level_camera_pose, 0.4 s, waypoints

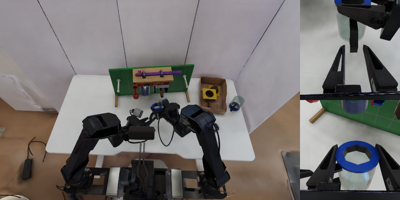R 38 881 562, -52 37 77, 84 4 55, 66. L -6 898 478, 60 43 67, 80 -33 -51, 32. Camera 992, 0 82 57, 100 0 0
R510720391448537577584504555066 L498724369560543567580467449032

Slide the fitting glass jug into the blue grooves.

R510720390448537577584504555025 L503728375561543567579467449033
